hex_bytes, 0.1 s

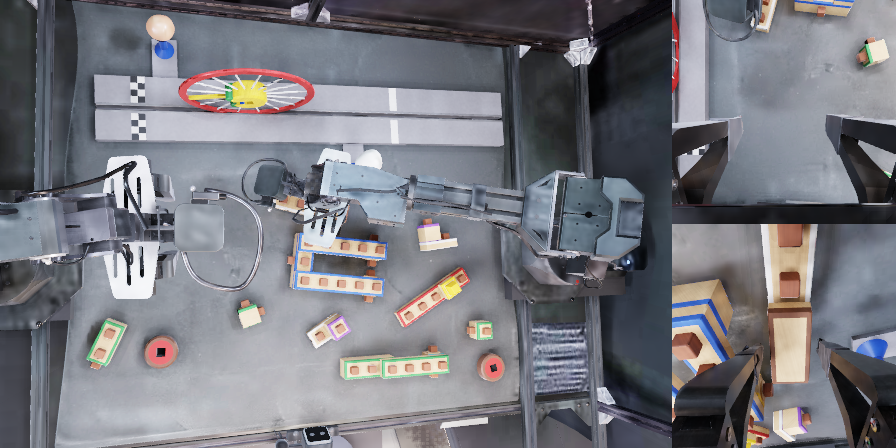R 219 829 86, 21 98 -5, 23 0 97, 41. L -35 659 42, 43 90 8, 5 6 -100, 62. Camera 870, 27 96 7, 96 -27 0

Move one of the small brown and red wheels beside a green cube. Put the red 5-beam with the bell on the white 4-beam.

8178037CF8068227FF5628159178B478C718925032
